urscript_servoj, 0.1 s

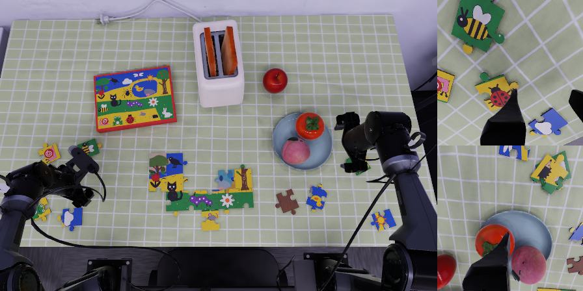R joints -6 96 -70 -2 64 82, 327 -341 111, 7 -5 -100, -100 -6 -6, 94. L joints 20 91 -45 -3 46 64, 244 382 38, 1 1 -100, -67 -74 -2, 68. Camera 149 -3 848, 25 -1 -97, -2 -100 0
servoj([-0.1100, 1.6807, -1.2230, -0.0384, 1.1179, 1.4319]) # right
rq_move(14) # right
servoj([0.3564, 1.5867, -0.7937, -0.0594, 0.8089, 1.1124]) # left
rq_move(81) # left

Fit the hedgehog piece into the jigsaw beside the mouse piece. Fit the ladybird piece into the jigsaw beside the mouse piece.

servoj([-0.2611, 1.7179, -1.2655, 0.0037, 1.1545, 1.6757]) # right
rq_move(12) # right
servoj([0.5177, 1.6950, -0.9416, -0.0632, 0.8596, 0.9285]) # left
rq_move(80) # left
